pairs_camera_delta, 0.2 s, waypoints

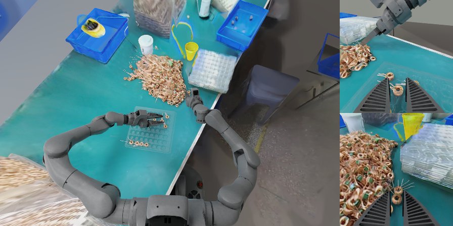R 139 -139 1294, -12 -44 89, 99 -12 7, 27. L -56 43 1200, 83 2 55, 25 88 -40, 36. Camera 1143, 1 -42 -91

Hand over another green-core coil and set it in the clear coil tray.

R: position x=-1 y=+1 z=+5 rotation rx=-0.1 ry=+0.0 rz=+0.0 grip=+2 | L: position x=+0 y=+0 z=-2 rotation rx=-0.2 ry=+0.4 rz=-0.2 grip=+2
